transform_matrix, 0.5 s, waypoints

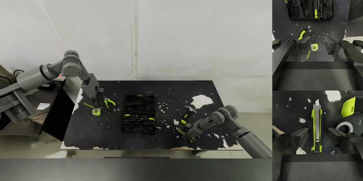R 392 -337 18, 9 11 -99, 75 -67 0, 52. L 530 221 229, -1 -14 -99, -100 7 0, 36. Base. Camera 107 0 919, 59 0 -81, 0 -100 0
right matrix: 0.660 0.746 0.095 0.392 0.738 -0.666 0.105 -0.337 0.142 0.001 -0.990 0.018; gripper: 0.052
left matrix: -0.065 -0.998 -0.010 0.530 -0.988 0.065 -0.137 0.221 0.137 0.001 -0.991 0.229; gripper: 0.036
base: 0.000 0.000 0.000

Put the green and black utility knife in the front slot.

right gripper: 0.000
left matrix: -0.064 -0.998 -0.009 0.530 -0.989 0.064 -0.136 0.221 0.136 0.000 -0.991 0.229; gripper: 0.037
base: 0.000 0.000 0.001
